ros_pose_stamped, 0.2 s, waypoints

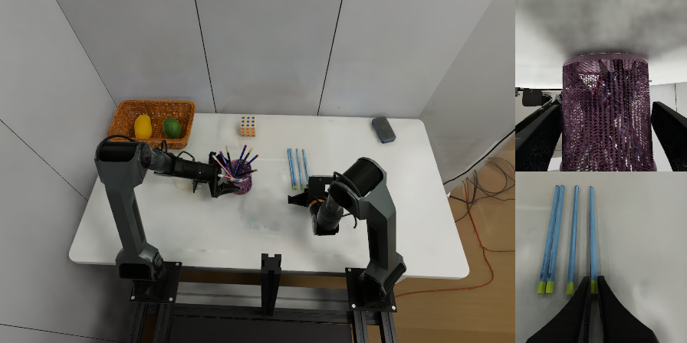R 314 -155 16, 82 6 -57, 8 -100 1, 6. L 326 99 53, 13 -86 -49, 99 16 -2, 84. Camera -191 -8 916, 53 3 -85, 3 -100 -1
right_pose: {position: {x: 0.3138, y: -0.1552, z: 0.0161}, orientation: {x: -0.885, y: -0.038, z: -0.463, w: 0.014}}
right_gripper: {position: 0.0061}
left_pose: {position: {x: 0.3263, y: 0.0988, z: 0.0529}, orientation: {x: 0.555, y: 0.662, z: -0.332, w: 0.379}}
left_gripper: {position: 0.0842}

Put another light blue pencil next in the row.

right_pose: {position: {x: 0.3144, y: -0.1543, z: 0.0174}, orientation: {x: -0.885, y: -0.037, z: -0.464, w: 0.014}}
right_gripper: {position: 0.0194}
left_pose: {position: {x: 0.3262, y: 0.0987, z: 0.0529}, orientation: {x: 0.555, y: 0.662, z: -0.332, w: 0.379}}
left_gripper: {position: 0.0778}
